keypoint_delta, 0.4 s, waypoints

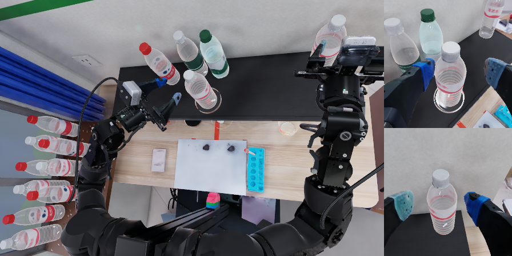R 162 484 278, 20 24 95, 98 0 -20, 56. L -223 485 233, 73 25 63, 65 0 -76, 55. Camera 897, -32 92 23, 95 33 0

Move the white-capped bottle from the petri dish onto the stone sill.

R500499500495504501504503500 L530528532502498499495499505
